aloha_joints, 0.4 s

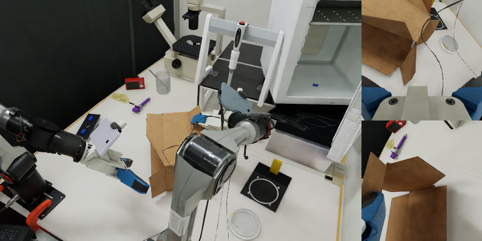R joints -13 100 -70 63 62 81, 411 -131 167, 35 78 -52, 44 -63 -64, 2. L joints -82 76 -45 49 28 42, 145 -89 150, 47 -65 -59, -51 -75 42, 0. Camera -208 -416 820, 63 35 -69, 48 -88 -1
[-1.426, 1.333, -0.777, 0.853, 0.497, 0.737, 0.00, -0.233, 1.739, -1.217, 1.103, 1.082, 1.412, 0.01]

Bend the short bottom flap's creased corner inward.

[-1.491, 1.636, -1.157, 0.674, 0.750, 0.928, 0.00, -0.225, 1.745, -1.228, 1.089, 1.080, 1.423, 0.00]
